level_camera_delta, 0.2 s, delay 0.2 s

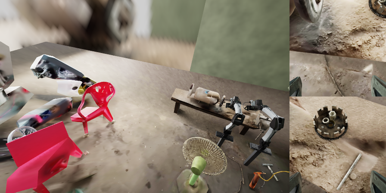R 1435 1281 1357, 2 72 69, 100 -1 -3, 79. L 1175 1272 1370, 21 80 56, 93 1 -36, 80. Camera 1517, 0 62 78, 100 0 0

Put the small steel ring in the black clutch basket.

R506500492500502500501 L500500500500500500499
